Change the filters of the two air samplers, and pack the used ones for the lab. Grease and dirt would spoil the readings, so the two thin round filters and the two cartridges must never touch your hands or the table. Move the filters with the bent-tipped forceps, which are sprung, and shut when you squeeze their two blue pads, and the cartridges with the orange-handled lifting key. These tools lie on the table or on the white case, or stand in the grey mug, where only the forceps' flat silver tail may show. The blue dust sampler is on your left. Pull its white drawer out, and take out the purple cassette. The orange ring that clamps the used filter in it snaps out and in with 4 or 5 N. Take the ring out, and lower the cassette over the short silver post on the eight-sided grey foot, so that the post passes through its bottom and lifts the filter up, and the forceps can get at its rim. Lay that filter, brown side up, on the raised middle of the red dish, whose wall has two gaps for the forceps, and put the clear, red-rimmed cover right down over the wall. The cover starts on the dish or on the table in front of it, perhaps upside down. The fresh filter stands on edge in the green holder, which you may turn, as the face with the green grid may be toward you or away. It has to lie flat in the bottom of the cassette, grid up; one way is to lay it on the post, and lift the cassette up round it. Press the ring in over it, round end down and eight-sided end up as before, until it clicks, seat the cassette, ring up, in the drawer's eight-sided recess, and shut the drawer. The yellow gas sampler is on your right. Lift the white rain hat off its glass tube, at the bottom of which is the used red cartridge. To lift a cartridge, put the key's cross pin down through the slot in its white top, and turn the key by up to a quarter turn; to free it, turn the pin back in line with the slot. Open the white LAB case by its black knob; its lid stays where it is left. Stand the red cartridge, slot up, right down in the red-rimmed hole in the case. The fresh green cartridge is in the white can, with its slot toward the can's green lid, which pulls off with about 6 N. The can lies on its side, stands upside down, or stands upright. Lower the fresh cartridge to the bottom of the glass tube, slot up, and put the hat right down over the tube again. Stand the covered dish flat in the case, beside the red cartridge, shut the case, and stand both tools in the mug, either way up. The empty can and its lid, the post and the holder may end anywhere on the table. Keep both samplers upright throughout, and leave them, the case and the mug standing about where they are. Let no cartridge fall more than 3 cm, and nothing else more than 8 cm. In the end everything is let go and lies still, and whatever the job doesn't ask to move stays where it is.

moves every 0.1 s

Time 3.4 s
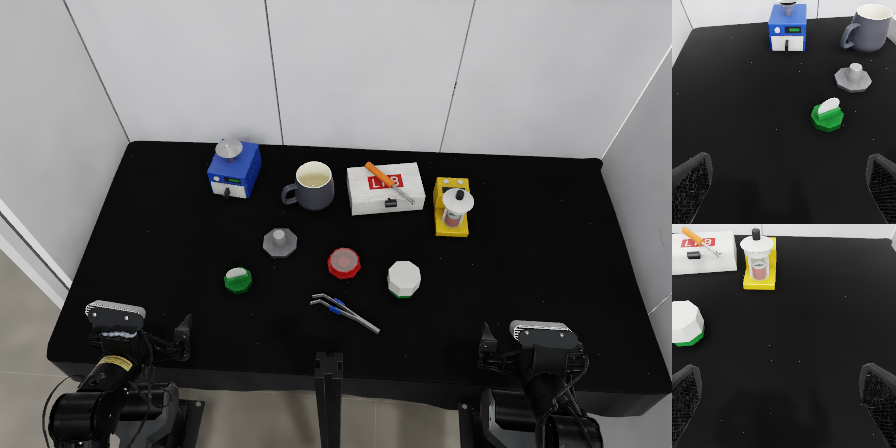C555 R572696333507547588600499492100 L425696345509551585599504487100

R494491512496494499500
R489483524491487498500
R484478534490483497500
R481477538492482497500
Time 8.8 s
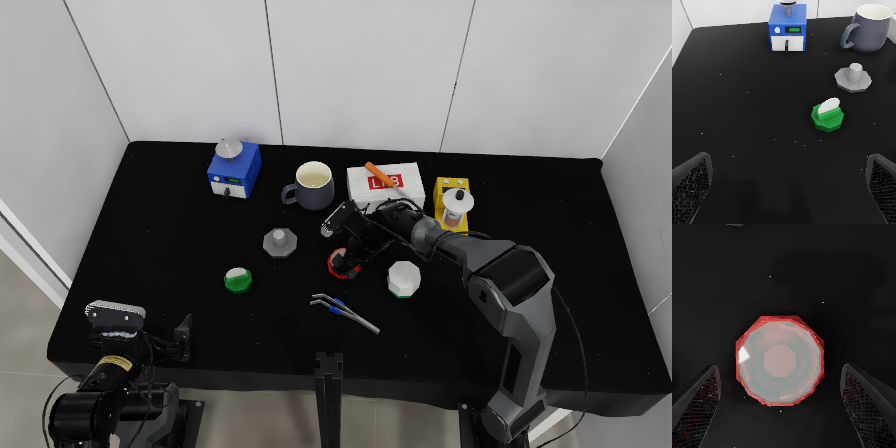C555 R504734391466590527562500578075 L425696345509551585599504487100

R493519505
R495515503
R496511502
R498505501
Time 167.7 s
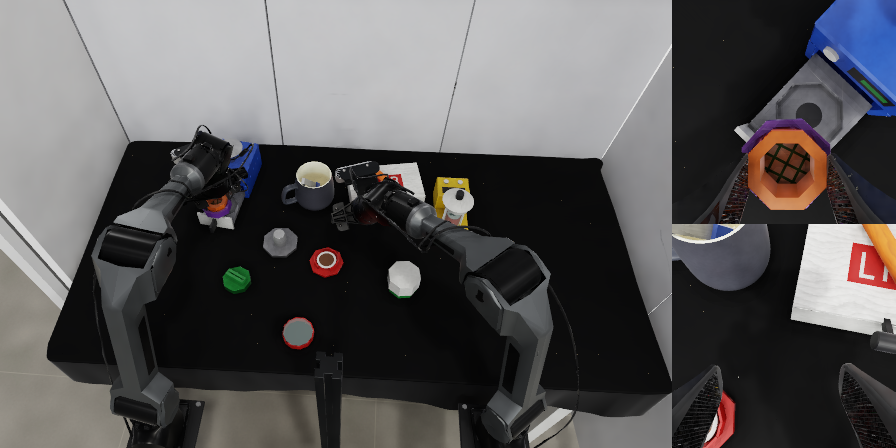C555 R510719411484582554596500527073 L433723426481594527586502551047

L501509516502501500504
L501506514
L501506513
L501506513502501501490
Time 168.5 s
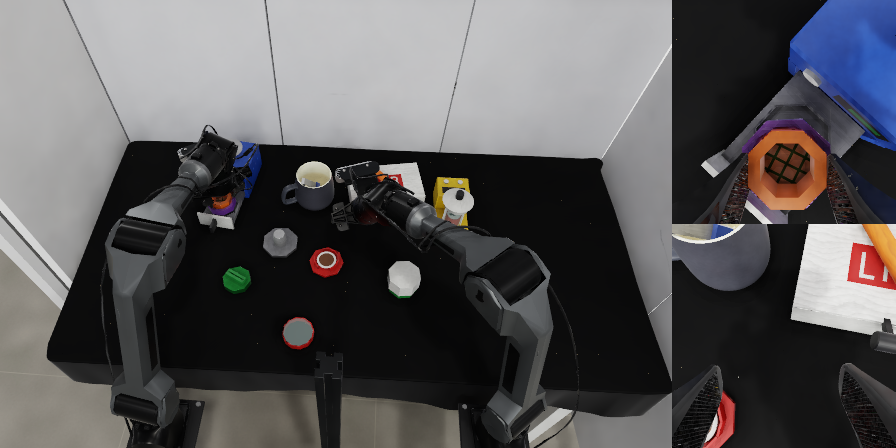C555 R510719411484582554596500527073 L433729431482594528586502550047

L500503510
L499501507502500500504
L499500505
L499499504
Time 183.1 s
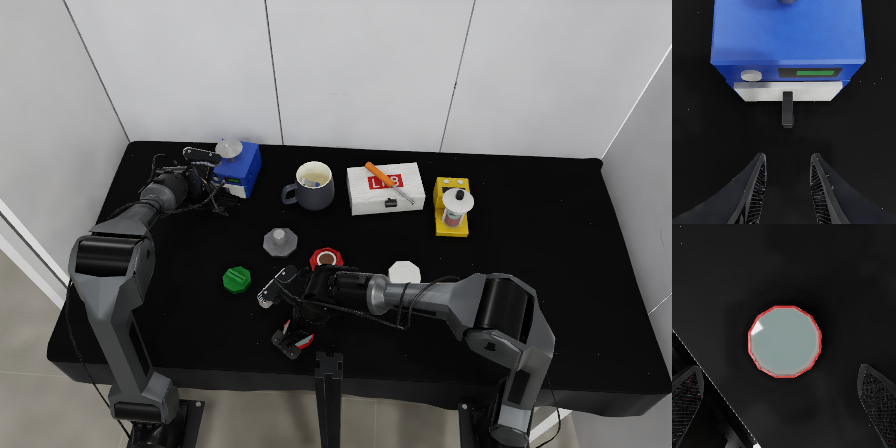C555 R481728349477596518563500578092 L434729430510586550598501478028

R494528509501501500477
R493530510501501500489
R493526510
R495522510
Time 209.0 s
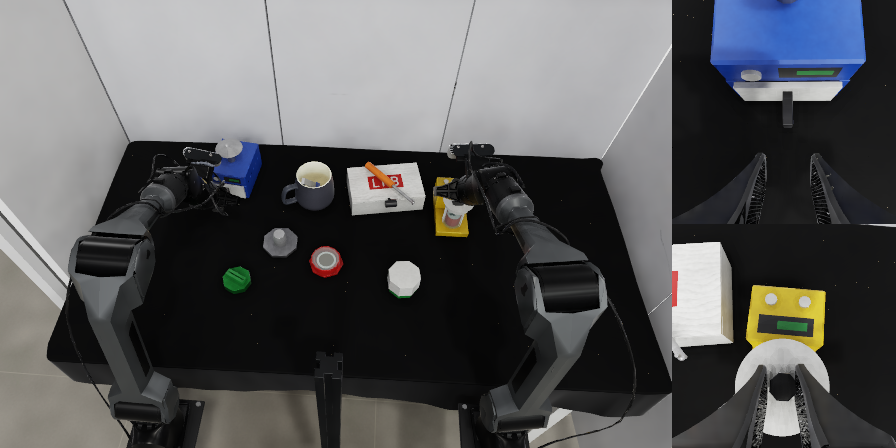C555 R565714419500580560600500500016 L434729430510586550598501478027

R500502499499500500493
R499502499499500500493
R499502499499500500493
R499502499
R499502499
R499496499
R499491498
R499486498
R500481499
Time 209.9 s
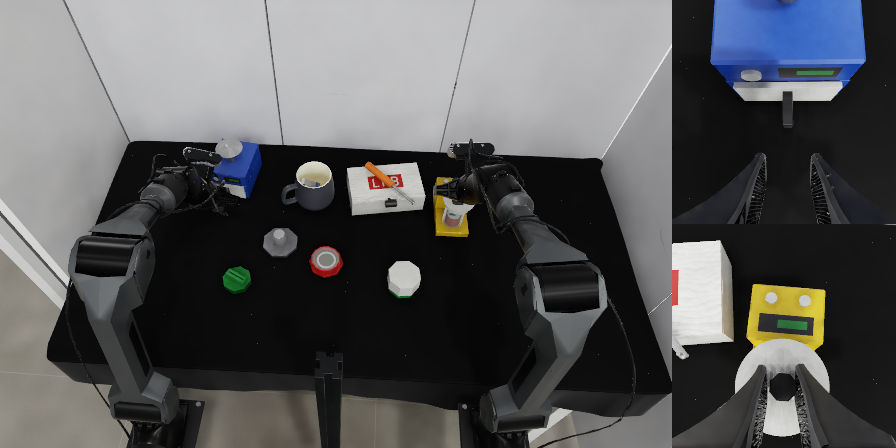C555 R565713419500581559600500500016 L434729430510586550598501478027

R499470499
R499459498
R510469488502504500490
R521483479502509500490
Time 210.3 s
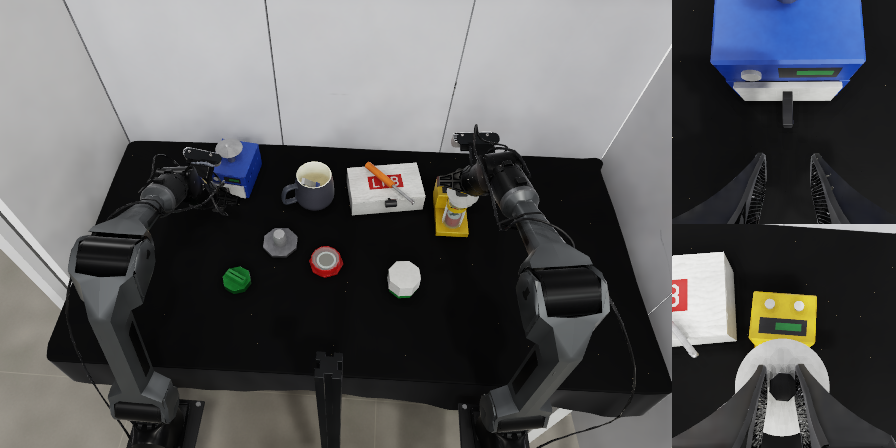C555 R566706417502582558600500497016 L434729430510586550598501478027

R528495475502513501490
R532506475502515500490
R532509476504514500490
R530510479505513500490
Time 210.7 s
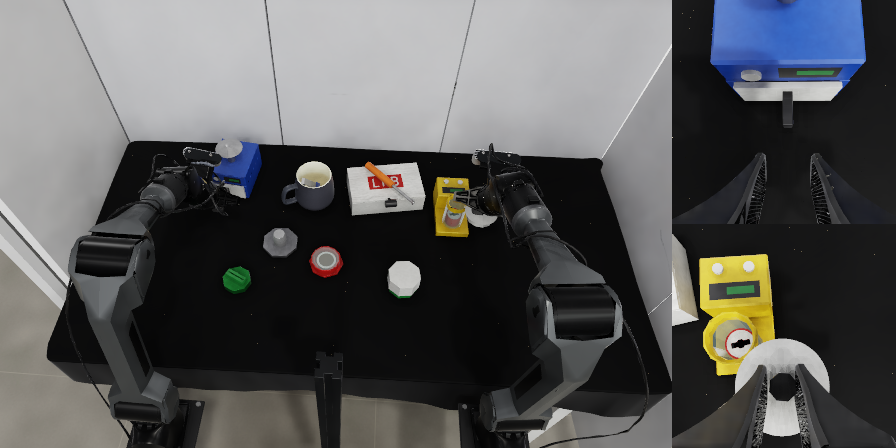C555 R576711407511583555598500482016 L434729430510586550598501478027

R528512481505513500490
R527515483505512499490
R525517483504511499490
R524519484504511499490
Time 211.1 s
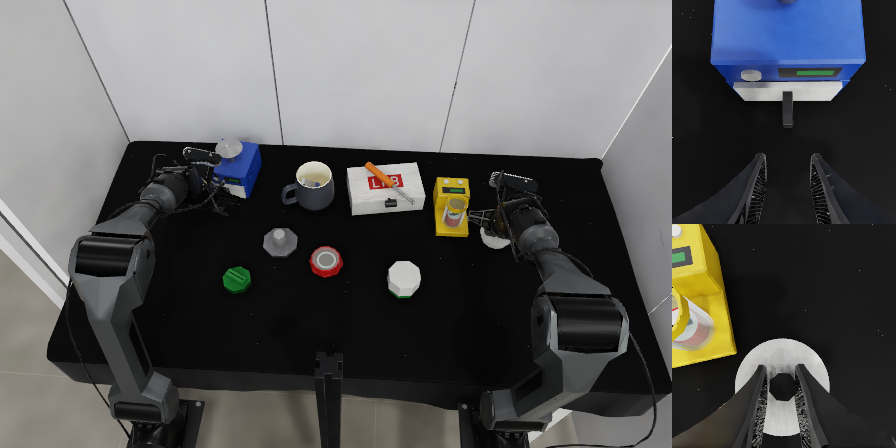C555 R585720400519583553595499468016 L434729430510586550598501478027

R522518486505510500490
R519515489505509500490
R516510493505507500490
R510508498504504499490
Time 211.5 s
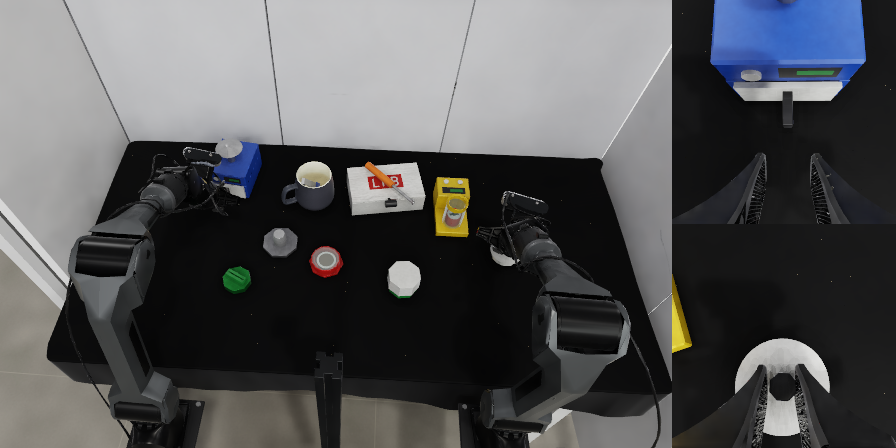C555 R591727395524582551591499458016 L434729430510586550598501478027

R505508501504501499490
R501506503503500500490
R501506503
R501505503
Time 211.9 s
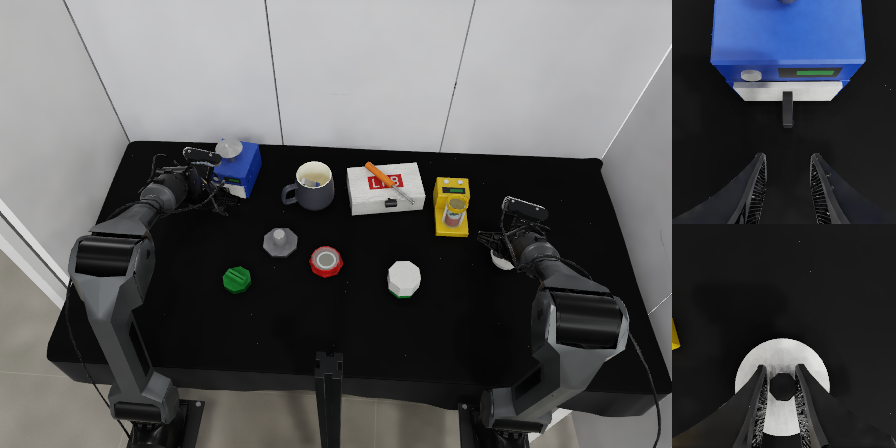C555 R591731395525582552590500457016 L434729430510586550598501478027

R501505503
R500505503
R500505503
R500505503
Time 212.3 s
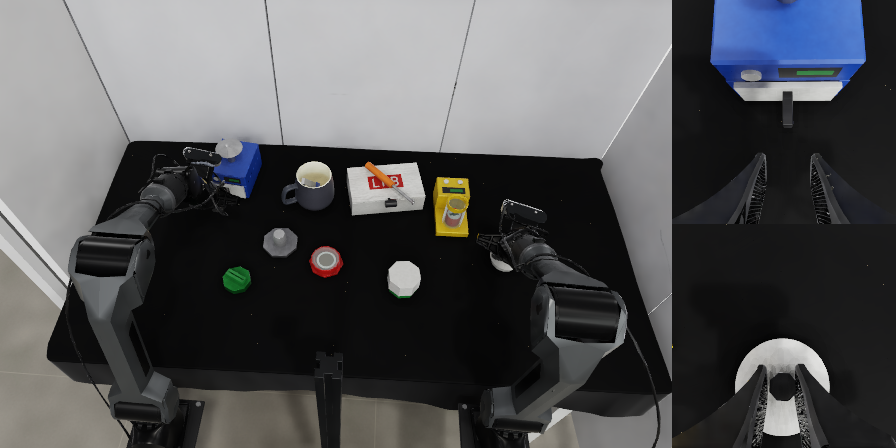C555 R591733395525581553590500457016 L434729430510586550598501478027

R500503502
R500503500
R500503499
R500503499
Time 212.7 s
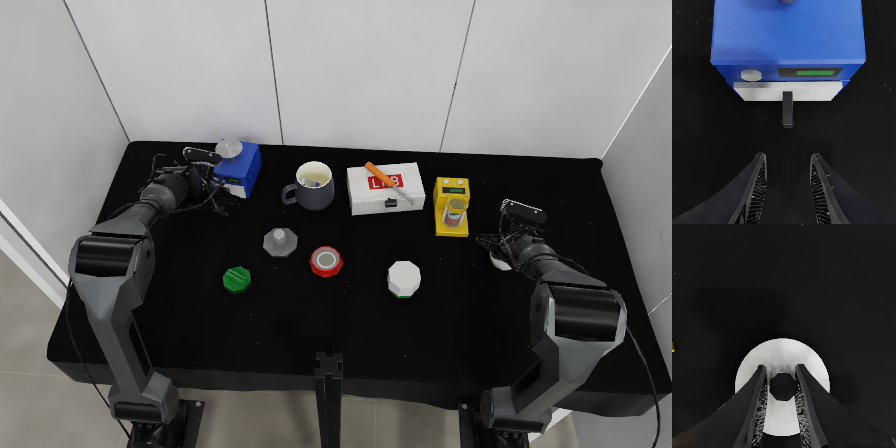C555 R591733396525580554591500458016 L434729430510586550598501478027

R500503499
R500503499
R500502499
R500502498499500500514
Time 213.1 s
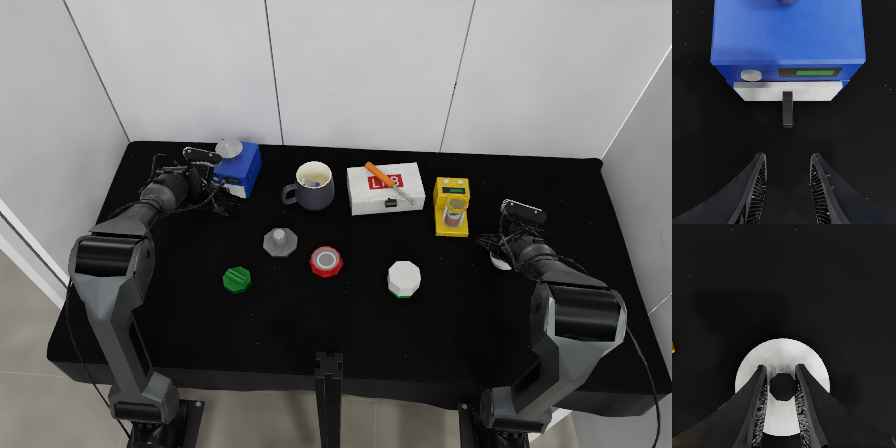C555 R591733396525580554591500458018 L434729430510586550598501478027

R500502498499500500514
R500502499500500500510
R500496502
R500495503
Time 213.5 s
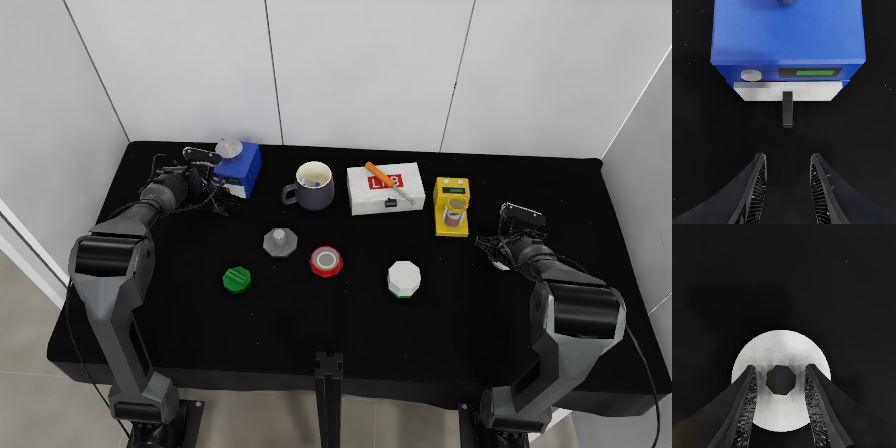C555 R591735395525581553590500457029 L434729430510586550598501478027

R500495502
R500496502
R500496502
R500496502
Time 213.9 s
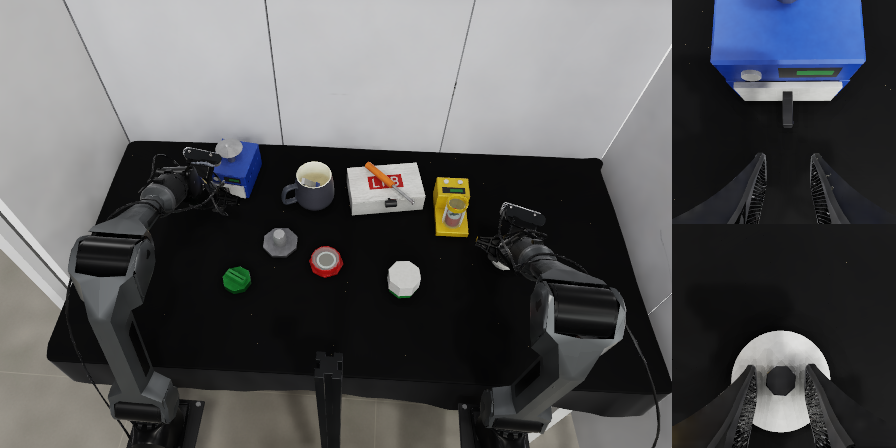C555 R591735395525581553591500458029 L434729430510586550598501478027

R500496502
R500497501
R500498501
hold
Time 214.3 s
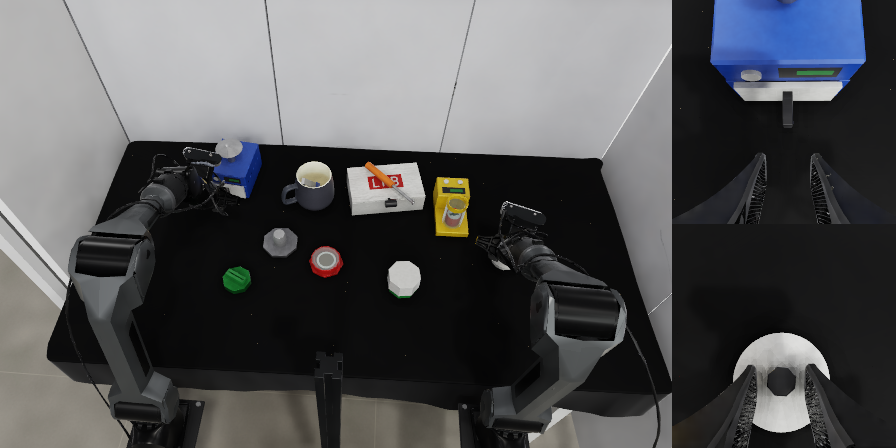C555 R591734395525581554591500458029 L434729430510586550598501478027

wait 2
R498486496
R496473491
R494464486
R493463483
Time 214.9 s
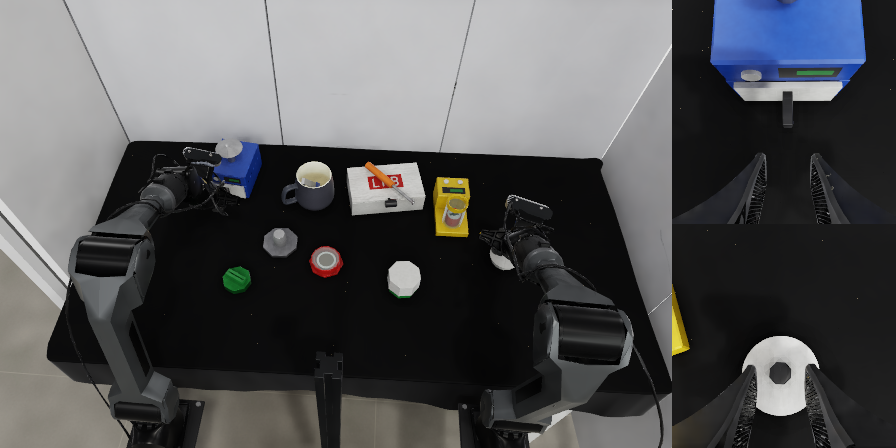C555 R591726394525579556590501457029 L434729430510586550598501478027

R479477483494496500520
R466491483491492501520
R458500483488490502510
R470503487491493501500
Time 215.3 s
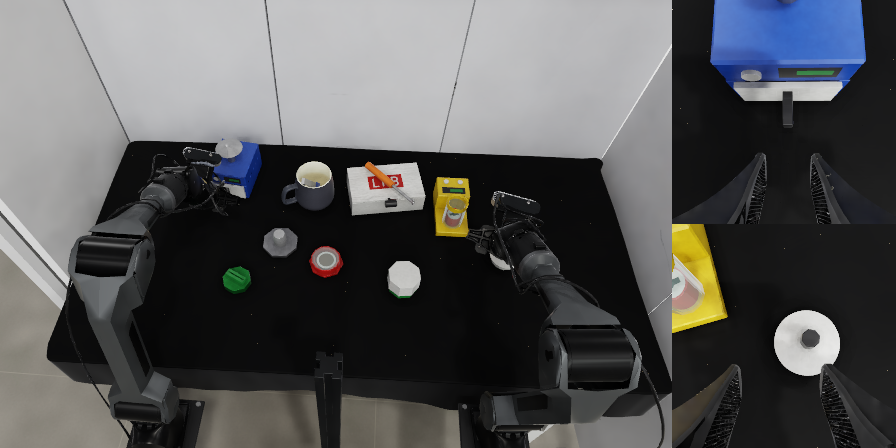C555 R582720389521583552593500463049 L434729430510586550598501478027

R469502487491493501520
R465501486490492501520
R458500484489491502510
R470501487491493501500
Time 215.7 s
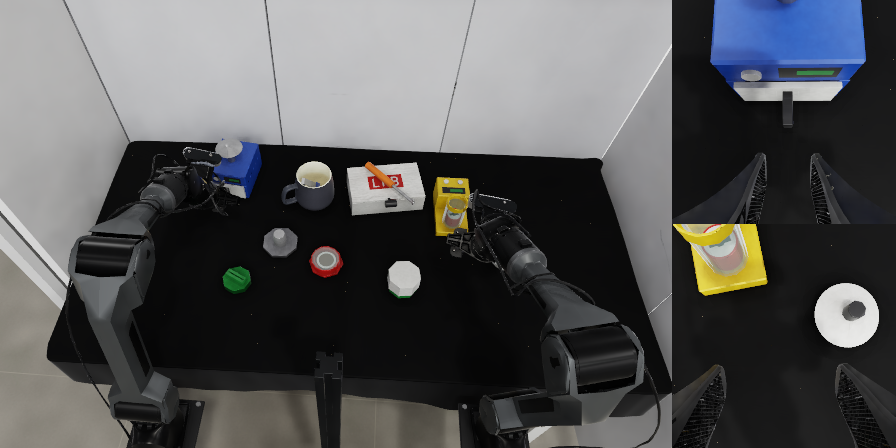C555 R569719386514588546596499473069 L434729430510586550598501478027

R469502487491493501521
R465502485490492501520
R458503483488490501509
R470505486490493500500
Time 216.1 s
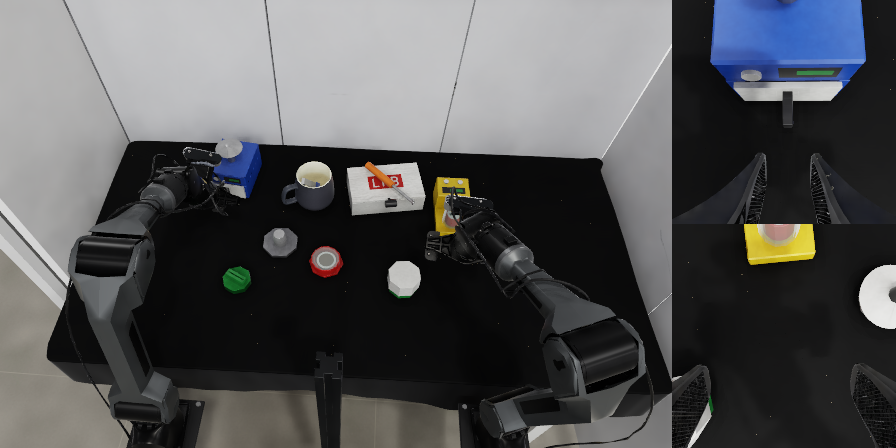C555 R558718383509591541598499482088 L434729430510586550598501478027

R470505486489493500511
R466505485488492500511
R461505484488491501505
R470505486490493500500
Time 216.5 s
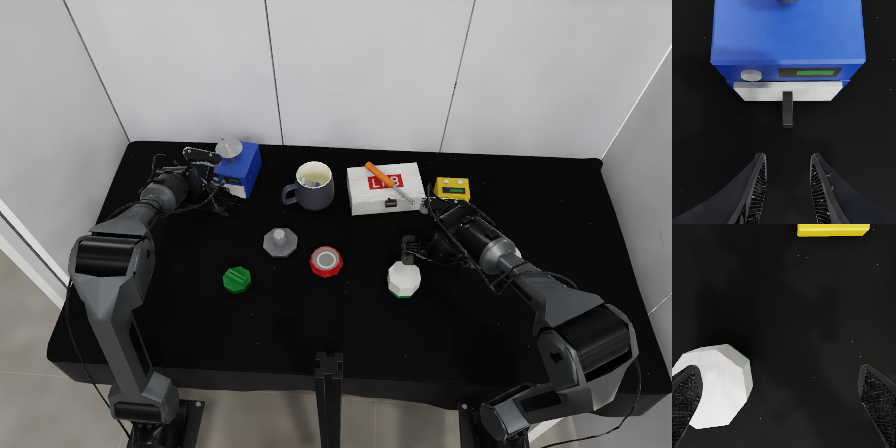C555 R548718380505594534599499489099 L434729430510586550598501478027

R474505487490493500500
R477505488491494499500
R479505488491494499500
R482505489492495499500
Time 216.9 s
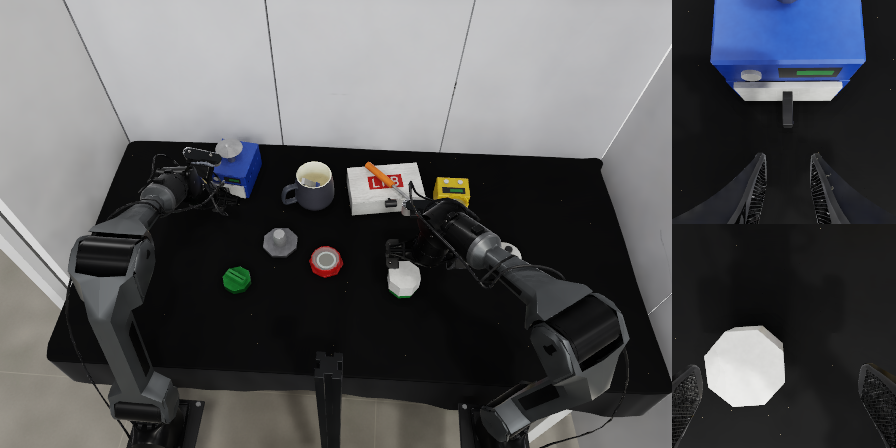C555 R540718378501596528600500496099 L434729430510586550598501478027

R485505490493496499500
R488505491494496499500
R490505491494497499500
R490505492494497499500
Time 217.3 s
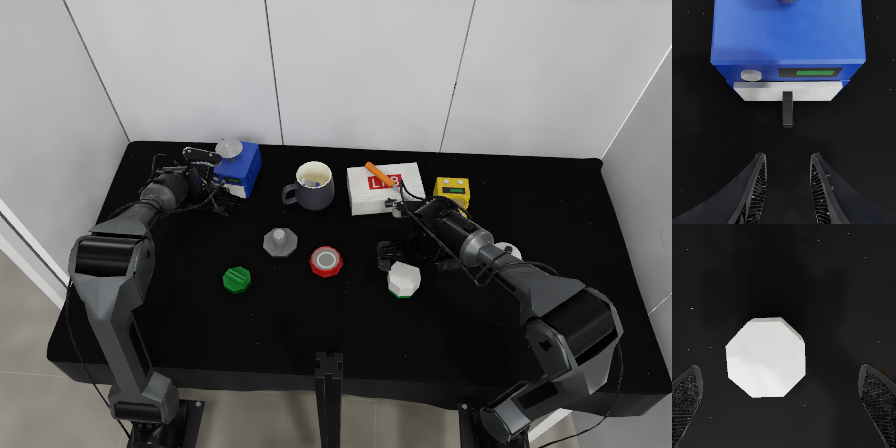C555 R536717376500597525600501499099 L434729430510586550598501478027

R490505492495497499500
R490505492495496499500
R494505492495497498500
R496505493495498498500
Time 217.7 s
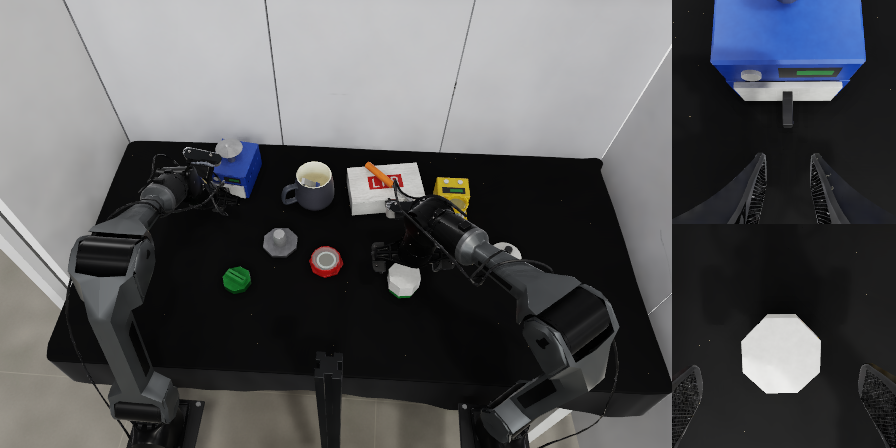C555 R533717376499597523600501501099 L434729430510586550598501478027

R498505494496499498500
R499505495496499498500
R499505495497499498500
R499505495497499498500
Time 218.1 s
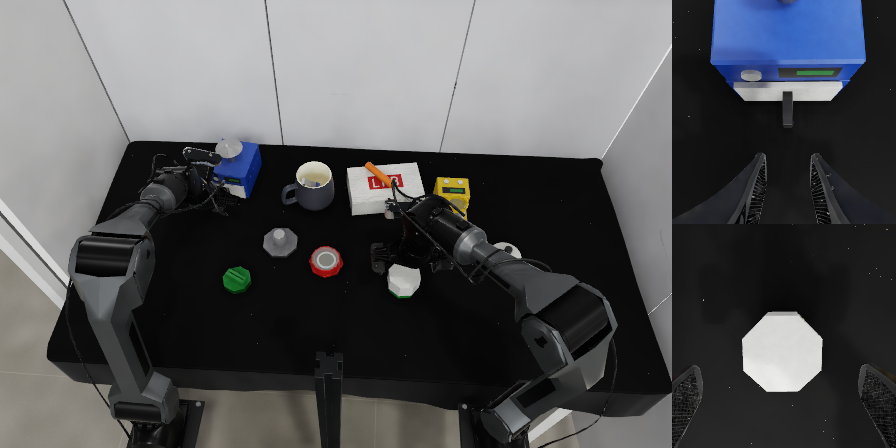C555 R533718375499598522600500502099 L434729430510586550598501478027

R499504496497499499500
R500503497
hold
hold
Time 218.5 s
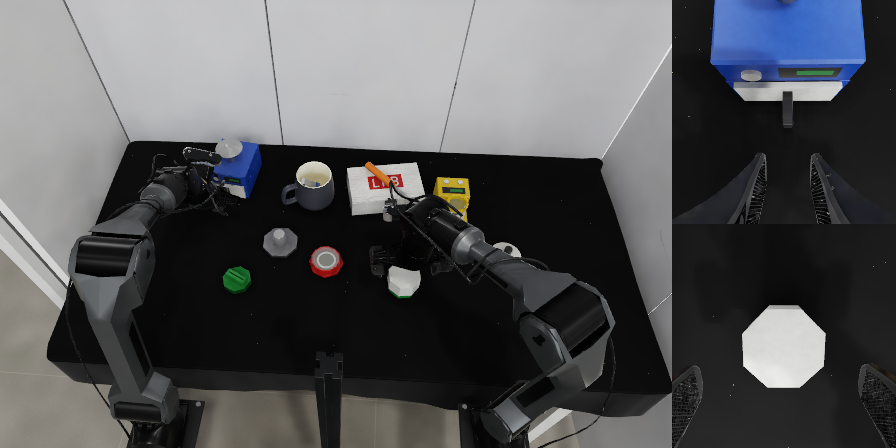C555 R532719374500598520600500503099 L434729430510586550598501478027

hold
hold
R501515503500500500477
R502529507500501500477
R501531506500501500489
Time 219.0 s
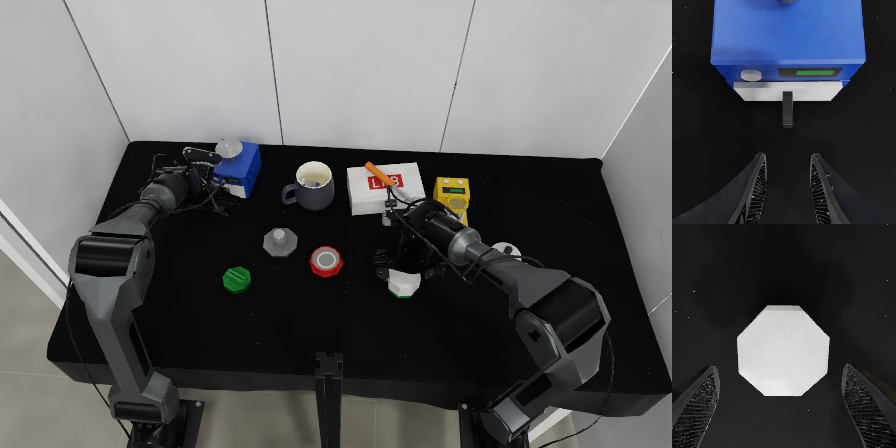C555 R533724374500598518600499503077 L434729430510586550598501478027

R501527507
R501522507
R501517507
R502513506
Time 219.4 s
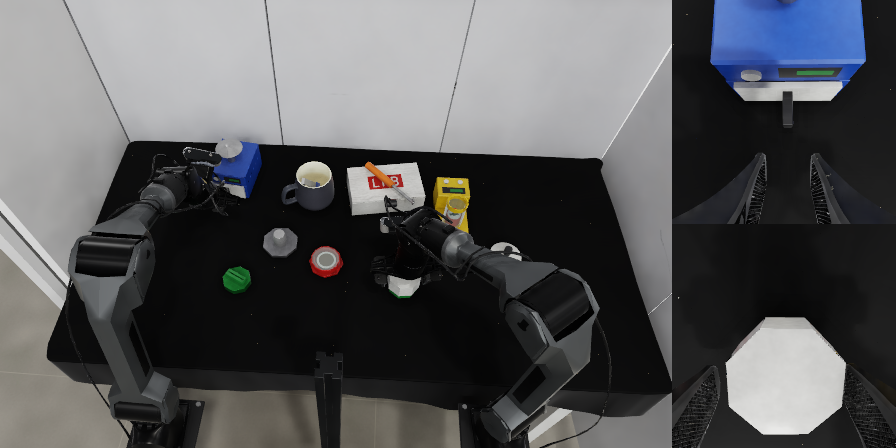C555 R532730375500598518600499503077 L434729430510586550598501478027

R502508504
R503505503
R503503503
R503502502
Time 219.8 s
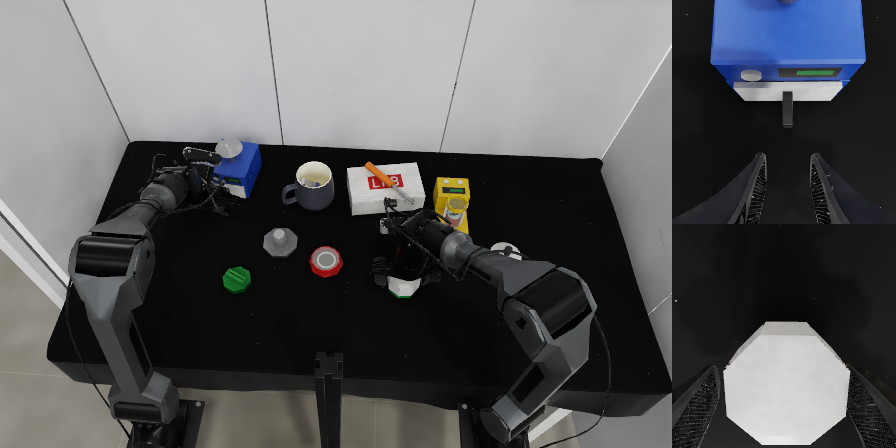C555 R532732376500598518600500503077 L434729430510586550598501478027

R503502502
R503502502
R502501502502501500477
R501500502501501500477
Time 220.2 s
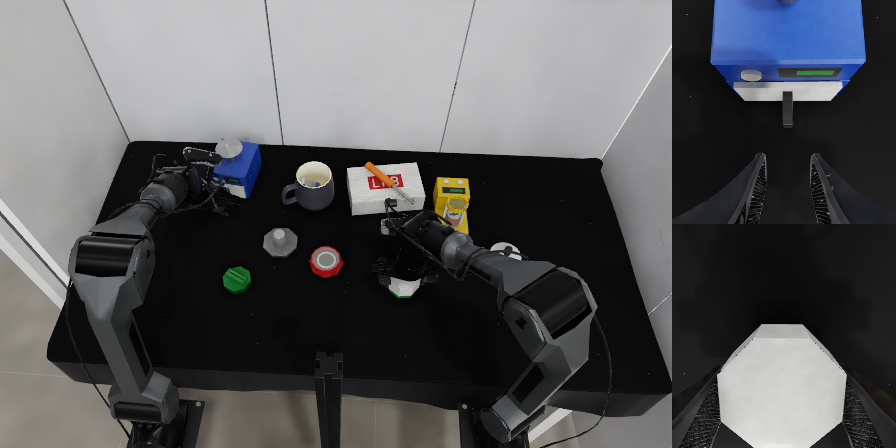C555 R533732376500598519600499503065 L434729430510586550598501478027

R500500501501500500489
R500499500500500500492
R500500500500500500492
R500499500500500500492
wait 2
R500493500
R500487500
R500476499 L513495494495499495509
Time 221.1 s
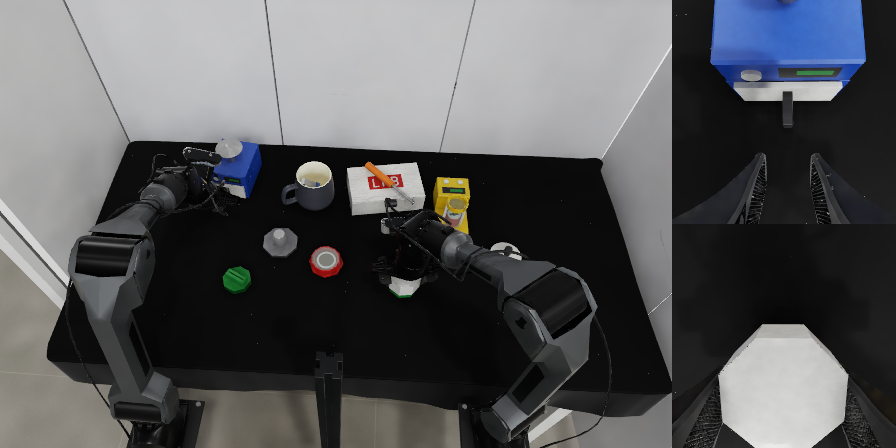C555 R533732376500598519600499502062 L434729430510586550598501478027

R499466499 L525490487491498489509
R498467499 L528488486491498488505
R496479507506499505490 L533485484490498486510
R494490515512499508490 L536483483489497485510
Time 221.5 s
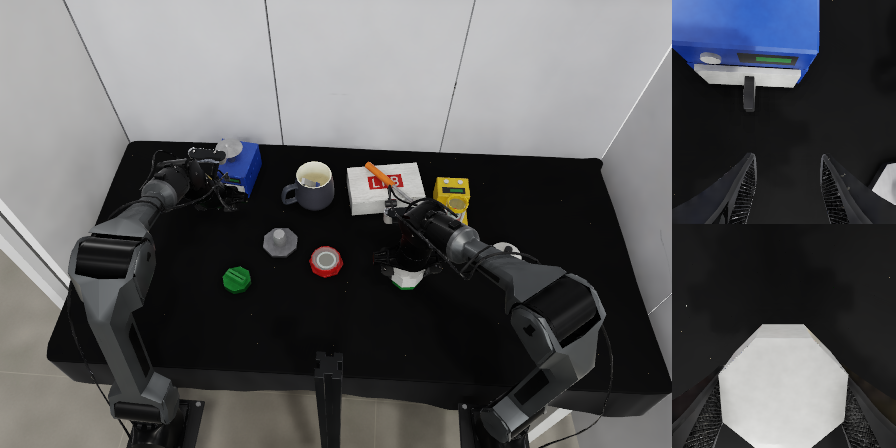C555 R533724377500598521600500501062 L442726425520590540597487481043

R493495516513499509490 L532484485490498487505
R492495519515500510490 L534484483489498486510
R492494521517500510490 L537483482488498485510
R493493519515500509490 L533485484490498487505
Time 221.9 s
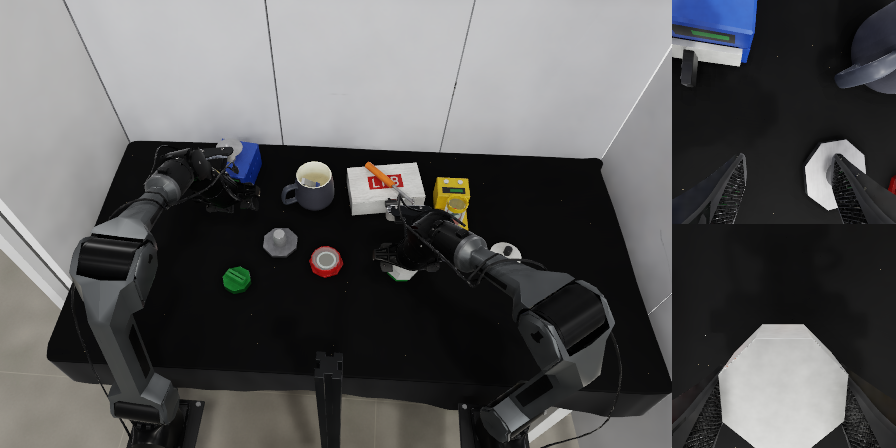C555 R532725382492594534600507502062 L451722420530590531595473486054

R492490520516500510490 L534483483489497486511
R492488520517500511490 L536482481488497485510
R493487517515500511490 L532484484490498487505
R492485516516500511490 L534483483490498486510
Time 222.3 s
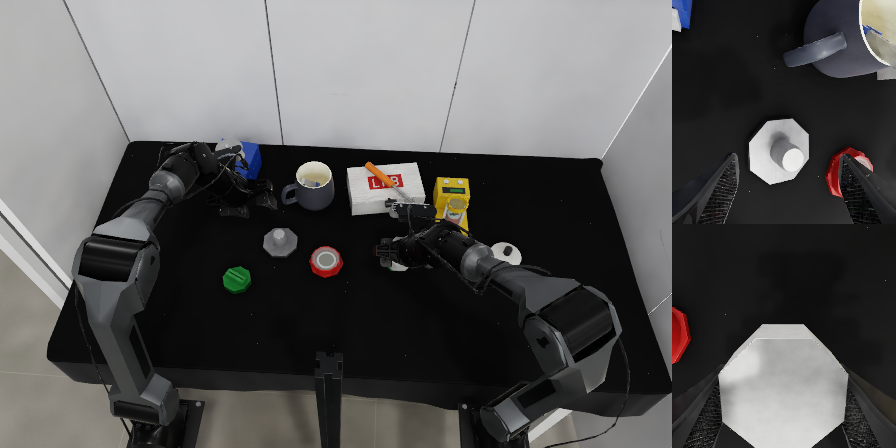C555 R530724387483586549598517504062 L462718414543588520590457495067

R492483516517500512490 L537482481489498485510
R492484514515500511490 L533483483490498486505
R492481513516499512490 L535482482489498486511
R491478512517498513490 L537481481488498485510
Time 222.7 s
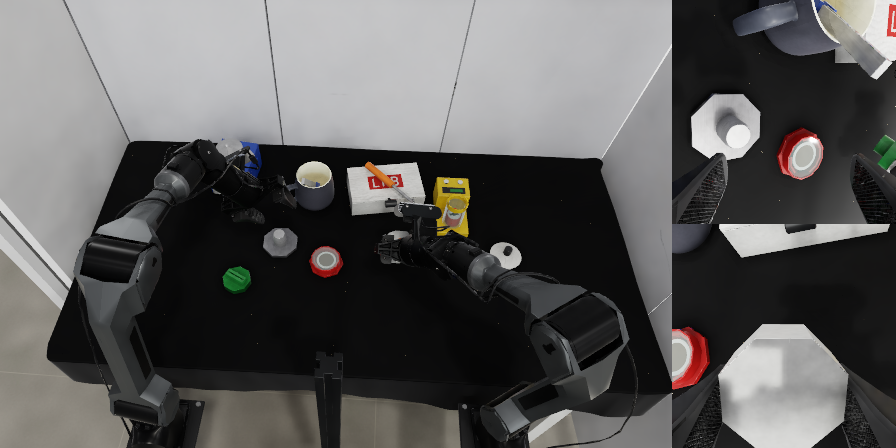C555 R529722391475576560596527507062 L472713409555583512583444504081

R492479511515498511490 L532483483490499487505
R491476509516498512490 L534483482489499486510
R491474508517498513490 L536481481488498485510
R492475507516498512490 L532483483489499486505
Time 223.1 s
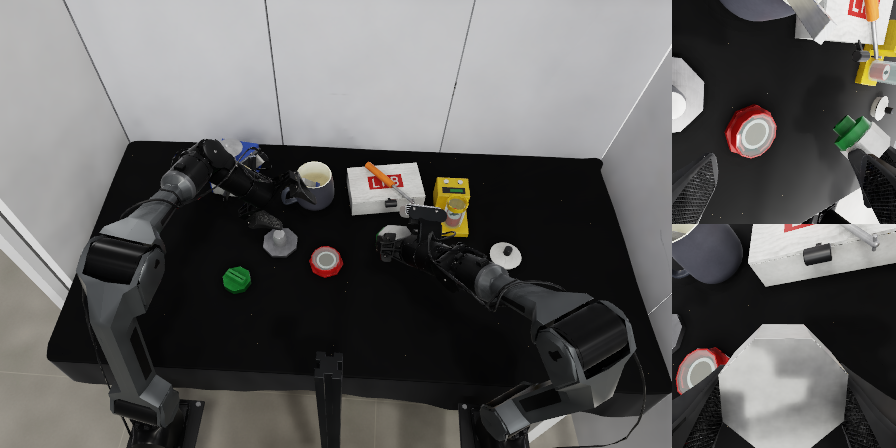C555 R527718392466563570592536513062 L482708404566575505574434514093

R493472505516498513490 L534483482488499486508
R493470502517497514490 L536482480488499485507
R493472501515497513490 L532485481489499487500
R492469499516497513490 L533486480488499486500
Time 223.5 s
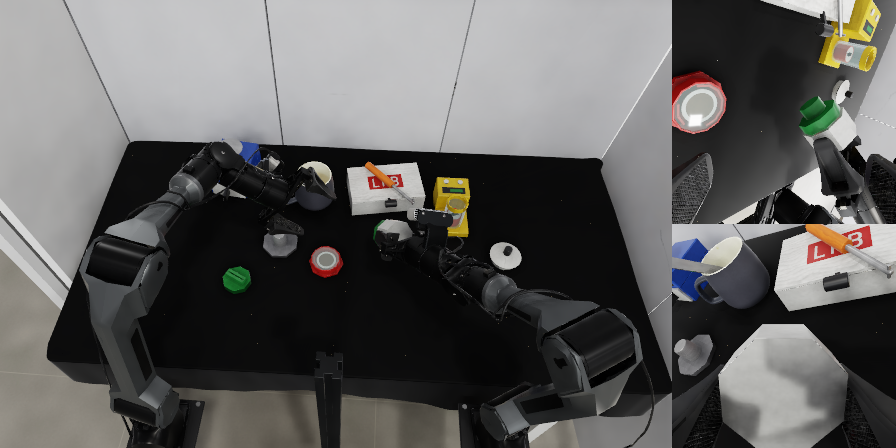C555 R526714392459550576588543519062 L491704400575566500564427523099

R493467497517497514490 L535484479487498485500
R494469497515497513490 L531486482489499487500
R496467495516497513490 L532485482489498486500
R496467493515497514490 L531484483489498486500
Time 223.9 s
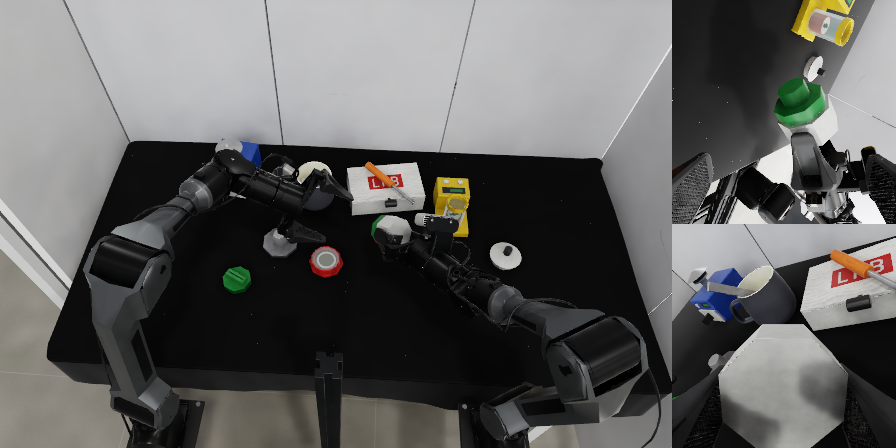C555 R525708391452535580582550528062 L501700394584554494553422534099

R496468491515496513490 L530485484489498487500
R497473495511497510490 L521489489493498491500
R498475495510498508490 L517491491494499493500
R498477495509498508490 L516492492494499493500
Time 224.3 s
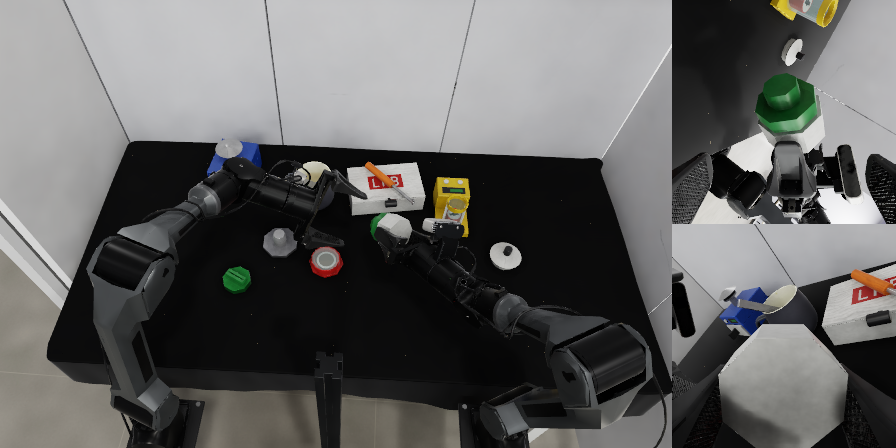C555 R524703388446521582575555536062 L509696390590543492542420543099

R498478494509498508490 L516492491494499493500
R499478495509498507490 L514494492495499494500
R499479496508499506490 L512495493496499495500
R499481496508499506490 L511495494496500495500
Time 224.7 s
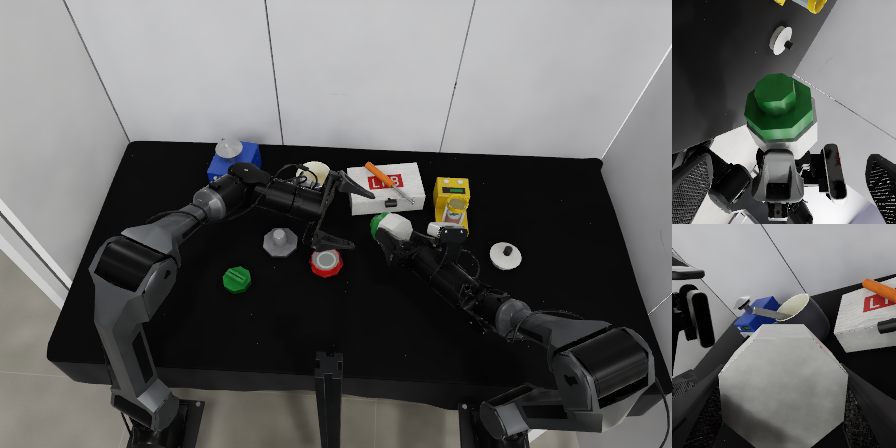C555 R524700386444515581572557539062 L512694388592538491538420547099

R499482496507499506490 L510495494497500496500
R499481496507499505490 L510496494497500496500
R499481497507499505490 L510497494497500496500
R500483499506499505490 L507498495497500497500
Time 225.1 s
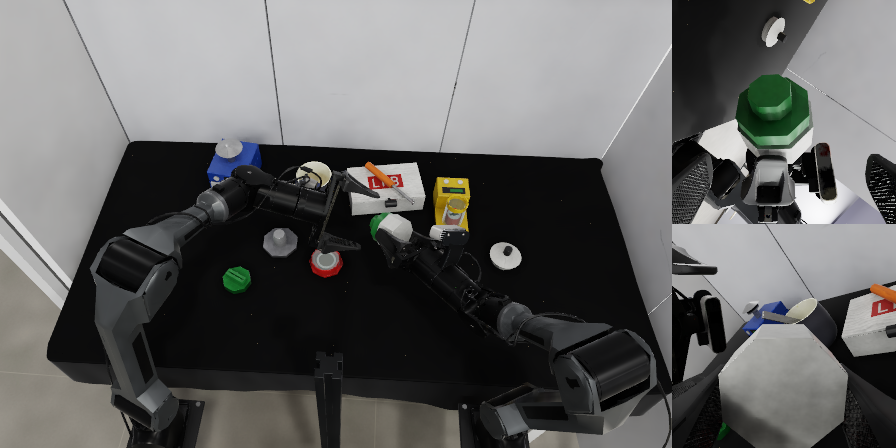C555 R524698384443510581570558542062 L515693386594534491534420550099

R500485500505500504490 L505499497
R500487500505500503490 L503500498
R499488500504500502490 L503501498
R499488500504500502490 L503501498
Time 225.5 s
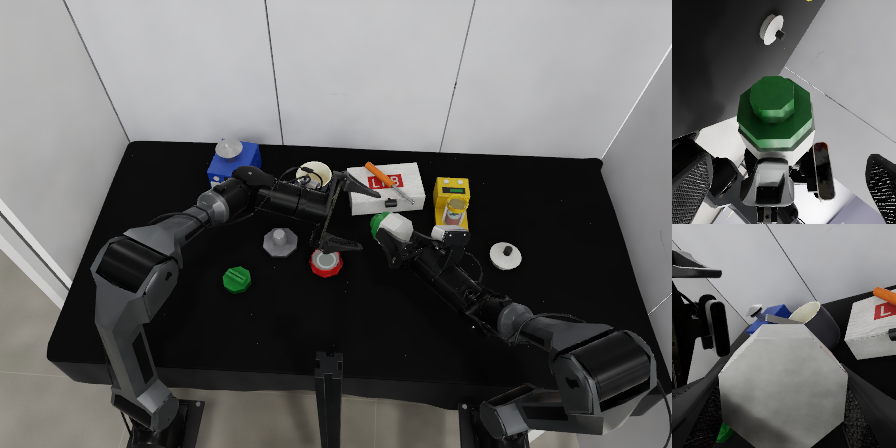C555 R524697384442508581569559543062 L515692386594533491533420551099

R499489501504500502490 L503501498
R499492501503500501490 L502501498
R500494502 L502501499
R500496501
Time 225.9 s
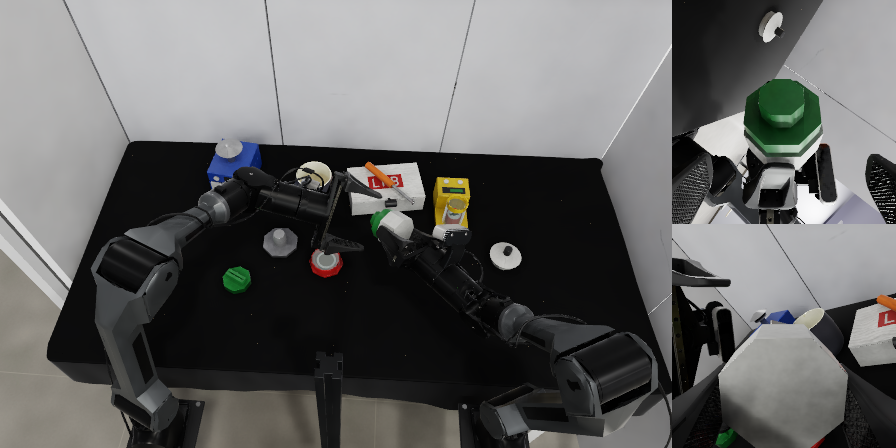C555 R524695384442506581568558544062 L516692385594533490533420551099

R500497501
hold
hold
hold
